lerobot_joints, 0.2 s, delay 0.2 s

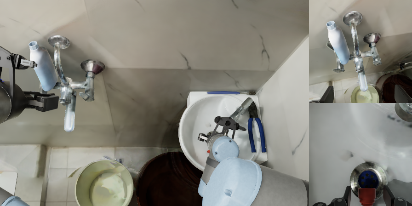R joints 82 -61 138 -189 -91 1, 498 -198 -63, 36 -7 -93, -17 -99 1, 52. L joints 72 -128 113 -103 -81 -17, 370 326 416, 50 0 -87, 2 -100 1, 88. Camera 149 35 1051, 38 2 -93, 19 -98 6
{"right_j1.pos": 82.0, "right_j2.pos": -60.8, "right_j3.pos": 138.3, "right_j4.pos": -189.1, "right_j5.pos": -90.8, "right_j6.pos": 1.3, "right_grip.pos": 59, "left_j1.pos": 72.4, "left_j2.pos": -127.6, "left_j3.pos": 112.6, "left_j4.pos": -103.2, "left_j5.pos": -81.2, "left_j6.pos": -17.0, "left_grip.pos": 100}

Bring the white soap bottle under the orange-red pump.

{"right_j1.pos": 81.9, "right_j2.pos": -56.7, "right_j3.pos": 139.1, "right_j4.pos": -194.8, "right_j5.pos": -90.5, "right_j6.pos": 1.5, "right_grip.pos": 59, "left_j1.pos": 72.4, "left_j2.pos": -127.6, "left_j3.pos": 112.6, "left_j4.pos": -103.2, "left_j5.pos": -81.2, "left_j6.pos": -17.0, "left_grip.pos": 100}
